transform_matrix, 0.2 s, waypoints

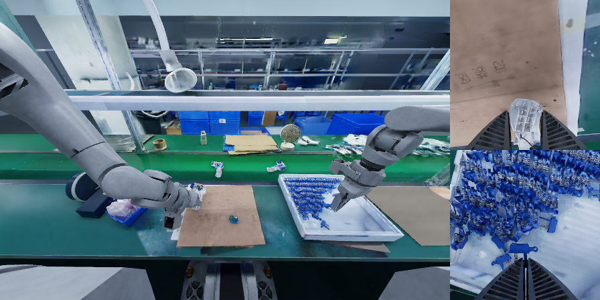R 218 -449 103, 0 1 -100, 29 -96 -1, 2. L 265 163 66, 49 -14 -86, 21 98 -3, 41. Base. Camera -113 27 617, 84 0 -55, 0 -100 0
right matrix: 0.958 0.288 0.002 0.218 0.288 -0.958 0.008 -0.449 0.004 -0.007 -1.000 0.103; gripper: 0.002
left matrix: -0.847 0.214 0.486 0.265 0.168 0.976 -0.136 0.163 -0.504 -0.034 -0.863 0.066; gripper: 0.041
base: 0.000 0.000 0.000

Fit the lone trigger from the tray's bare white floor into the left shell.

right matrix: 0.932 0.363 0.001 0.222 0.363 -0.932 0.006 -0.401 0.003 -0.006 -1.000 0.112; gripper: 0.000
left matrix: -0.810 0.350 0.471 0.251 0.288 0.936 -0.201 0.163 -0.511 -0.027 -0.859 0.066; gripper: 0.034
base: -0.001 0.000 0.000
